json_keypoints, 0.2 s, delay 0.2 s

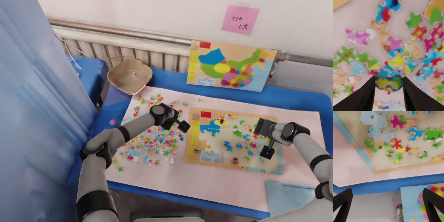R 402 -449 157, 39 -20 -90, 45 89 0, 89. L 502 -18 48, 1 1 -100, -81 58 -1, 35. Camera -3 6 1101, 49 -2 -87, -4 -100 0
{"right": {"points": [356.2, -425.5, 265.4, 377.8, -497.7, 157.2, 427.2, -400.6, 157.2]}, "left": {"points": [500.4, -18.2, 167.9, 479.5, -1.8, 47.7, 523.9, -33.4, 48.1]}}

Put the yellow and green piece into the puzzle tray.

{"right": {"points": [356.1, -425.4, 265.2, 377.4, -498.0, 157.1, 427.2, -399.9, 156.9]}, "left": {"points": [436.3, -160.2, 164.5, 426.6, -136.8, 44.4, 445.6, -184.4, 44.5]}}
